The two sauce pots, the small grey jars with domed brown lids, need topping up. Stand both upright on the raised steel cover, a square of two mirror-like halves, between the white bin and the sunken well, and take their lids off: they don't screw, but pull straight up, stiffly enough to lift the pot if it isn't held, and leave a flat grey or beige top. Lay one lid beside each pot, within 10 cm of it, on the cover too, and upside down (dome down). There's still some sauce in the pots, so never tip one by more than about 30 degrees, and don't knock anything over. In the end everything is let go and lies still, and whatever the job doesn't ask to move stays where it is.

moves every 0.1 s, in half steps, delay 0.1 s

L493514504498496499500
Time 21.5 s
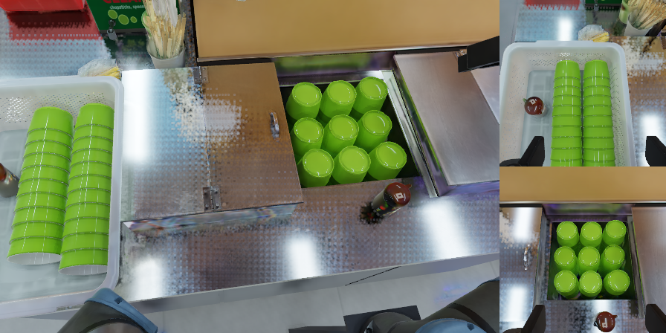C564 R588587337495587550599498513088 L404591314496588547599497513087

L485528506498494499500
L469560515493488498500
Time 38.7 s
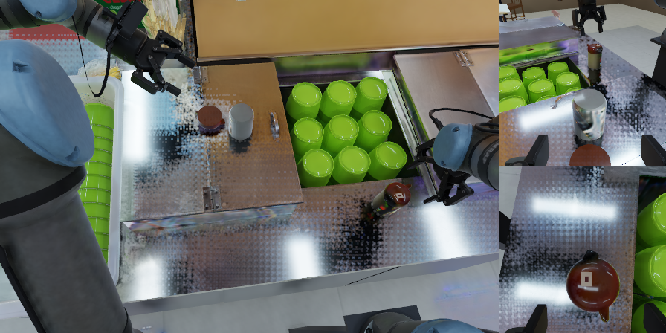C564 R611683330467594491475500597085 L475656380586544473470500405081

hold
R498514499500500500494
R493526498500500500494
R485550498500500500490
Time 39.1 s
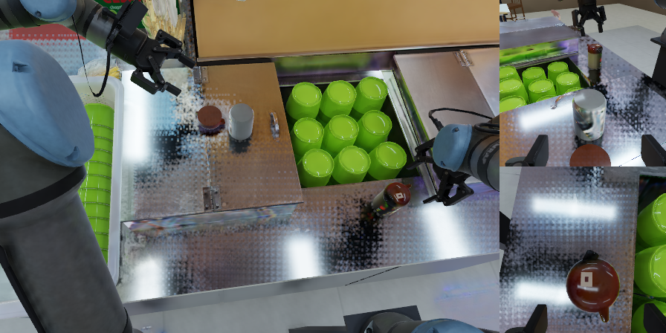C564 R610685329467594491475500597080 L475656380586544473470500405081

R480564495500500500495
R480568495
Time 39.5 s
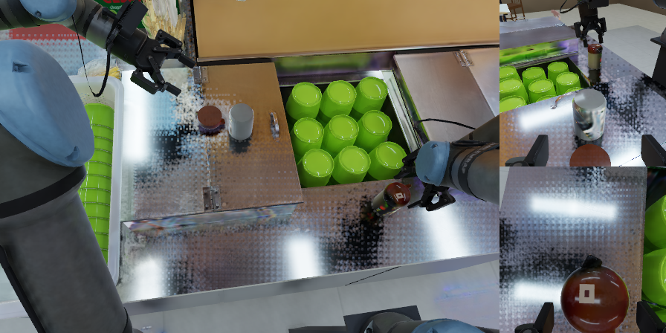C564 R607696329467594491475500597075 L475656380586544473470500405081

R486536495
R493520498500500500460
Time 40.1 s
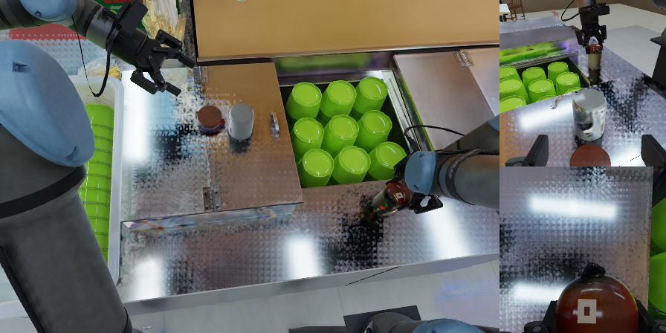C564 R605700329467594492475500597065 L475656380586544473470500405081

R501464498498500501460
R498420501
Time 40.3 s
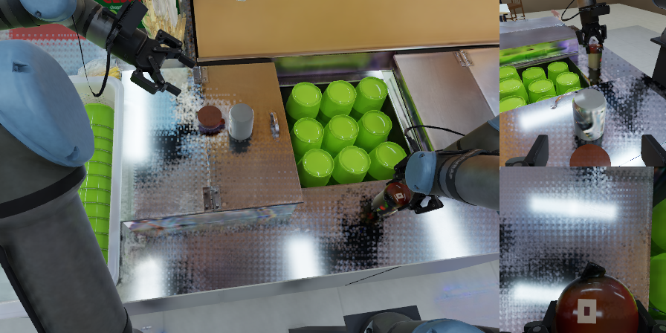C564 R605698328467594491475500597065 L475656380586544473470500405081

R495392503
R448390508502510499490
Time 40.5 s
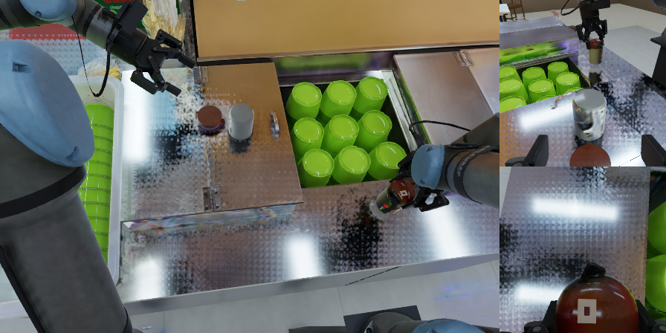C564 R605689328467594491475501597065 L475656380586544473470500405081

R405412509502520499490
R364444511500530500490
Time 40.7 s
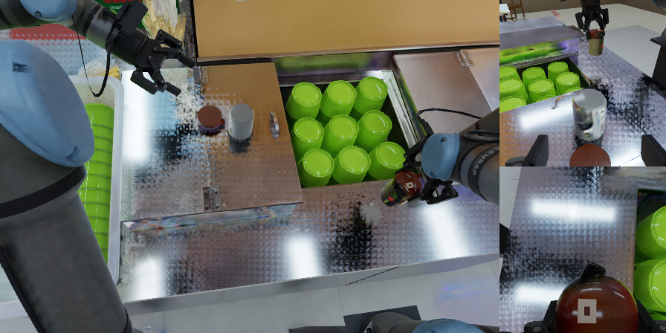C564 R598680329466594493480500598065 L475656380586544473470500405081

R359456513500532500490
R350468513500534500490
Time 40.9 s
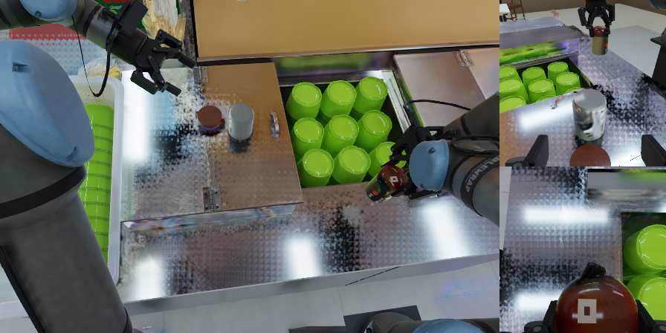C564 R585676330466594496490501599065 L475656380586544473470500405081

R350466513502532499490
R350468513500532500490
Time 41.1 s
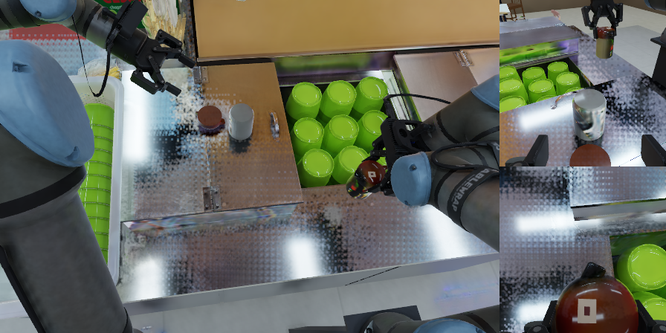C564 R571673331466594500500500600065 L475656380586544473470500405081

R353466514500532500490
R353466514500534500490
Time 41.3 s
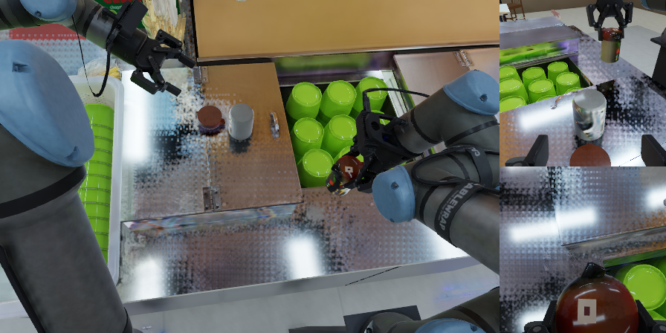C564 R558670332466594503510501599065 L475656380586544473470500405081

R351464515502534499490
R351464515502532499490
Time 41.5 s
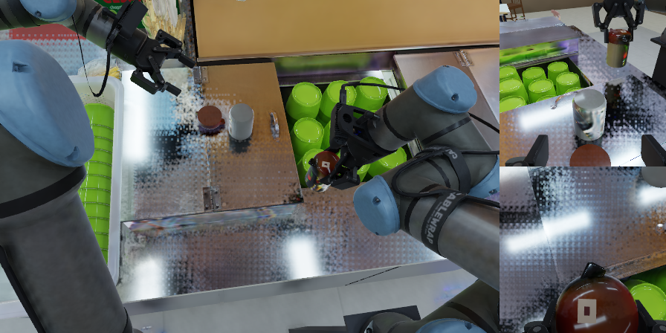C564 R545667333467594507521500598065 L475656380586544473470500405081

R351466515500532500490
R353474514500532500490
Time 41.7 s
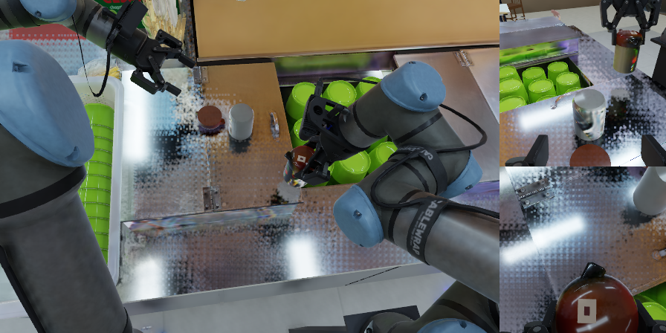C564 R531664334468594510531500595065 L475656380586544473470500405081

R353482514500532500490
R401532510500522500490
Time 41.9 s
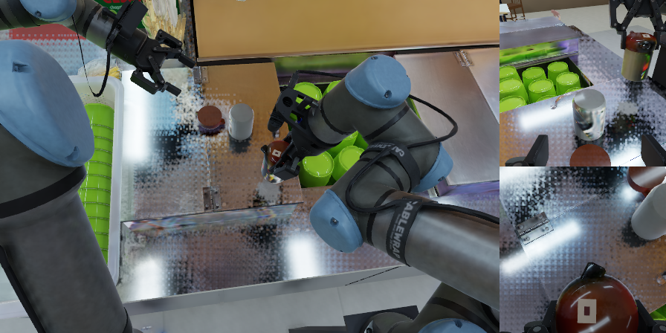C564 R518662336469594513540500592065 L475656380586544473470500405081

R448576506501512502490
R492586502
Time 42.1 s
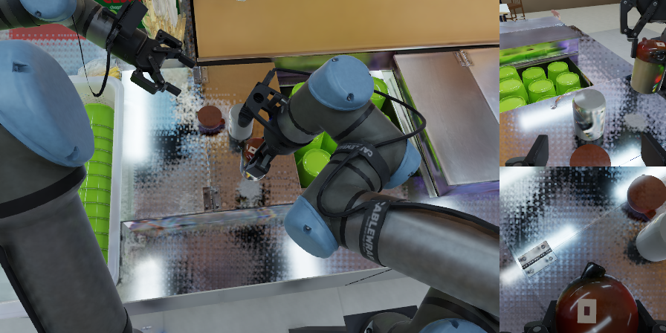C564 R512667336469594515545500589065 L475656380586544473470500405081

R494560502
R501534502
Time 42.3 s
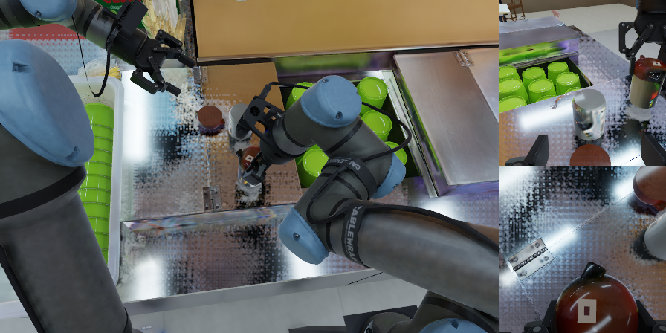C564 R511673336469594515545500589065 L475656380586544473470500405081

R502530499
R500516500
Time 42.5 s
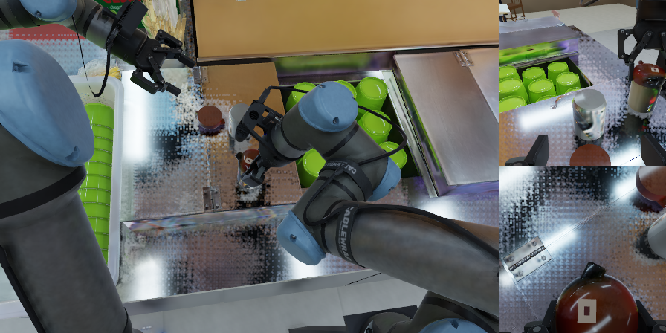C564 R511676336469594515545500589065 L475656380586544473470500405081

R501508502
R500504500499500498523
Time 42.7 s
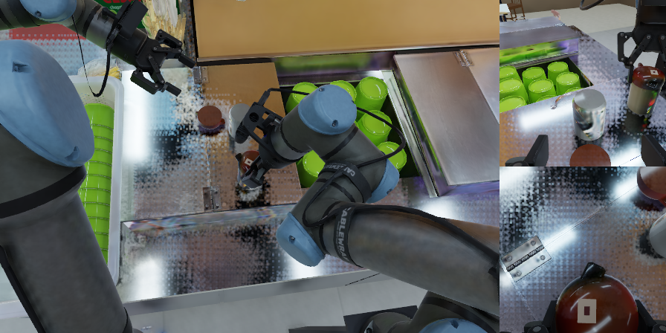C564 R511676336469594515545500589065 L475656380586544473470500405081

R502504499499500498523
R502504499499500498523
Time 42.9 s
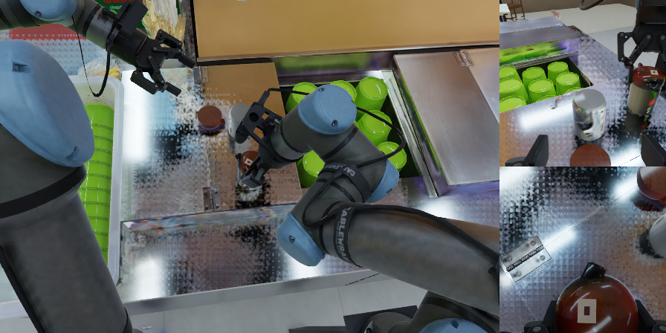C564 R511676336469594515545500589069 L475656380586544473470500405081

R502504501500500500519
R501502502500500500505
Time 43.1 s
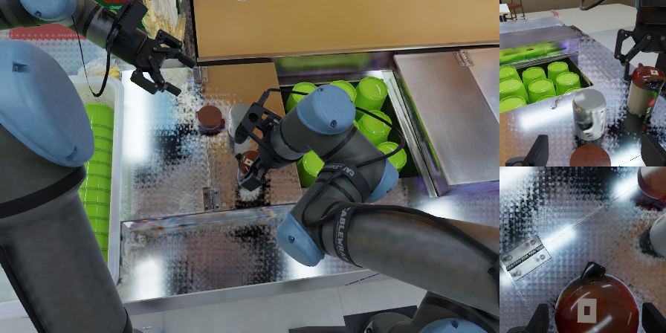C564 R511677336469594515545500589088 L475656380586544473470500405081

hold
hold
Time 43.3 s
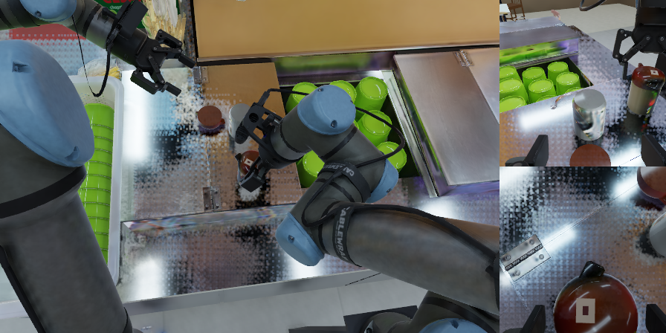C564 R511677336469594515545500589088 L475656380586544473470500405081

hold
R500502500505496511500 L502496493486498502500
R502502499510492520500 L503492487472496505500
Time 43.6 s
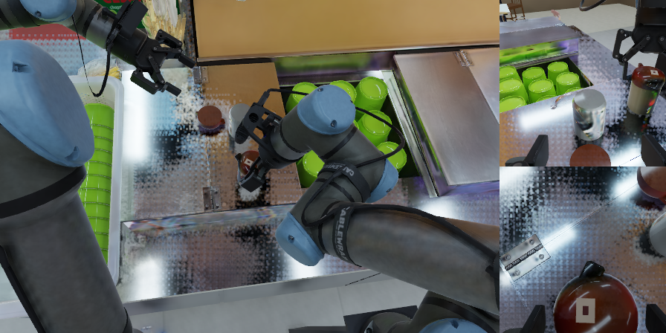C564 R511677336468593516545500589088 L475656380586544473470499405081

R507508496517486541500 L505484472447492512500
R509508495521482555500 L506482461430488517500
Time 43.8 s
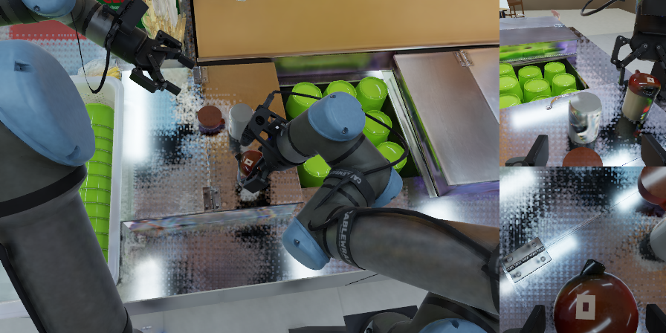C564 R511677336458589519541500591088 L475654378585542469472485405081

R509518495526480568500 L509474450410486520500
R504522499525484564500 L511472447400484522500
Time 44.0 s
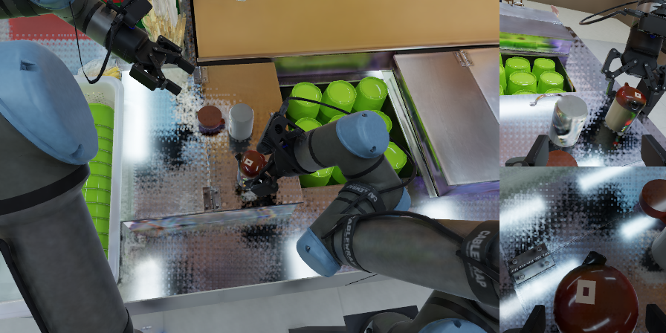C564 R512678336439577522535501594088 L476652373584538462478459411081

R503522497519490547500 L507482465431490514500
R498528499516494543500 L507482465432488516500
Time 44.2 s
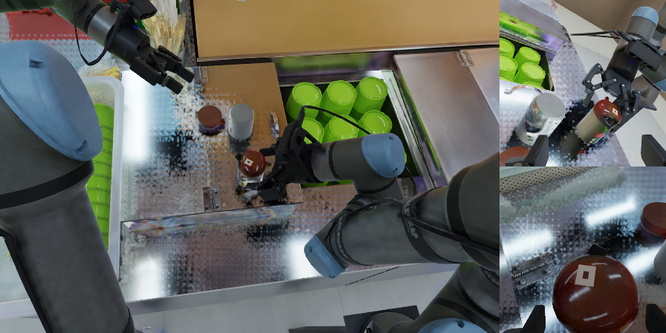C564 R512680336426563524531500595088 L477649369584532455486434426081

R488534503517498547500 L508478459424488516500
R481534507512500536491 L510468446395482524500
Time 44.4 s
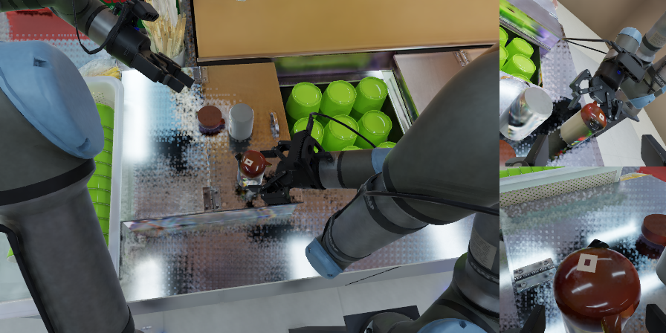C564 R511683336418551526530500595088 L477647366584526453492420441081

R477518506505500517491 L510470446395484524500
R483500505501500502460 L510470446395482524500
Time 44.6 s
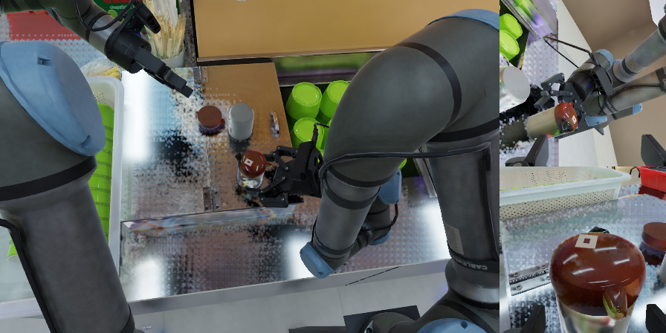C564 R509685337415544527530500595079 L478644361585516450501405470081

R490498503500500500460 L510470446395482524500
R500500500500500500460 L510468446393482524500
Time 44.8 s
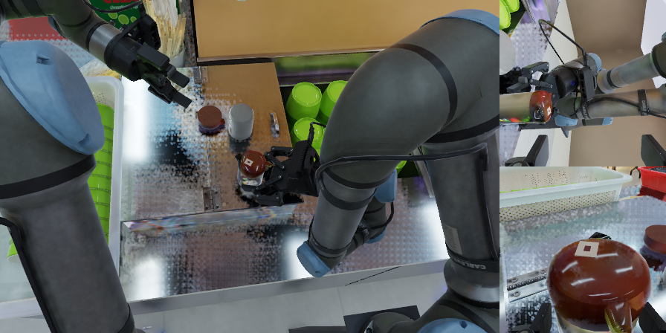C564 R508685337414544528530500595063 L479641356587506451509400503081

R500500500500500500460 L511466447395484524500
R500500500500500500460 L516474452395486524500
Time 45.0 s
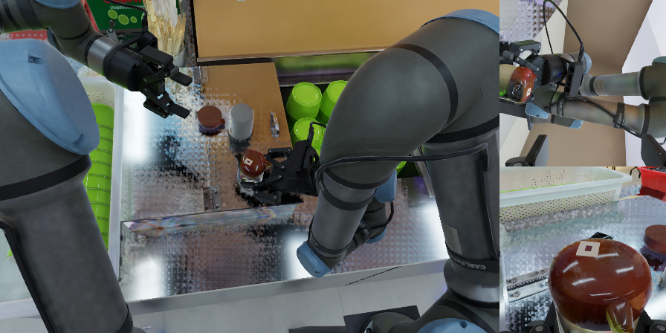C564 R508685337414544527530500595063 L480638351589497455515408536081

R500500500500500500460 L522484457395490524500
R500482500 L531500467392498523500
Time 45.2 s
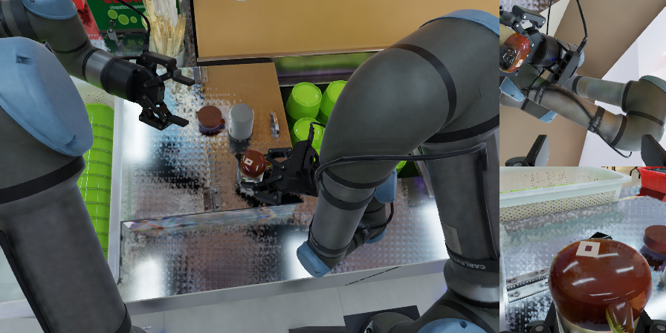C564 R508685337415544527530500595063 L482636347592490461520426565081

R500462500 L534514472391504519500
R490420503 L539524481403508516500
